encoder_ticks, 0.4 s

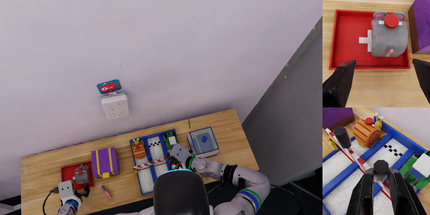R joints -44 -50 74 -7 55 11 -5, 272 -2 109, 44 69 -57, 85 -53 1, 16. L joints 17 57 -13 21 -68 1 -17, 178 367 60, 71 4 -70, 16 -98 12, 70. Camera -32 31 1159, 44 -1 -90, -5 -100 -1
1550,1477,2885,1967,2677,2171,1988,16,2238,2701,1906,2291,1280,2055,1857,70

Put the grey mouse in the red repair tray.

1568,1492,2889,1993,2657,2145,1988,0,2238,2701,1906,2291,1280,2055,1857,71
